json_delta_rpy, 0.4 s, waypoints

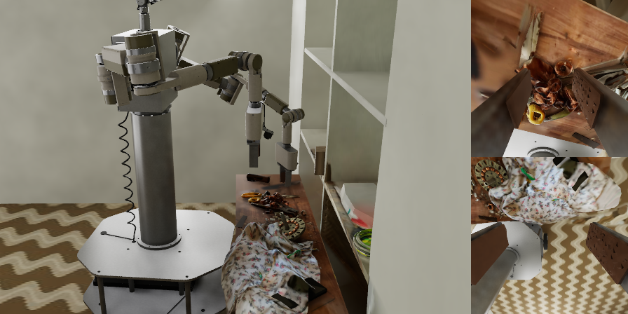R 433 -372 426, 1 2 -100, -1 -100 -2, 84. L 540 218 101, 1 1 -100, 44 -90 0, 44. Camera 512 -1775 941, -9 93 -34, 100 10 0

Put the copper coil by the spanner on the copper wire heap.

{"right": {"position": {"x": 1.0, "y": -2.3, "z": 0.0}, "rotation": {"roll": 0.0, "pitch": 0.0, "yaw": 0.1}}, "left": {"position": {"x": 17.0, "y": -24.8, "z": -43.9}, "rotation": {"roll": -0.5, "pitch": 0.0, "yaw": 1.5}, "grip": 0.51}}
